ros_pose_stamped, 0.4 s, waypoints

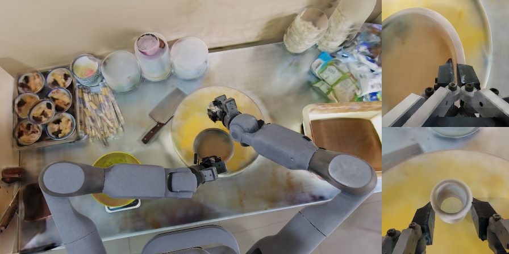R 611 -209 124, 61 19 -77, 30 -95 0, 42. L 373 -196 121, 31 -57 -76, -95 -13 -29, 5. Camera 151 -38 1280, 32 -5 -95, -16 -99 0
right_pose: {position: {x: 0.6106, y: -0.2095, z: 0.1236}, orientation: {x: -0.930, y: -0.145, z: -0.333, w: 0.051}}
right_gripper: {position: 0.0415}
left_pose: {position: {x: 0.3727, y: -0.1960, z: 0.1208}, orientation: {x: 0.676, y: -0.652, z: 0.329, w: 0.102}}
left_gripper: {position: 0.0049}

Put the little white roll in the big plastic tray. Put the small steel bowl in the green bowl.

right_pose: {position: {x: 0.6127, y: -0.2093, z: 0.1319}, orientation: {x: -0.929, y: -0.144, z: -0.337, w: 0.052}}
right_gripper: {position: 0.0281}
left_pose: {position: {x: 0.3758, y: -0.1973, z: 0.1322}, orientation: {x: 0.673, y: -0.650, z: 0.339, w: 0.101}}
left_gripper: {position: 0.0000}
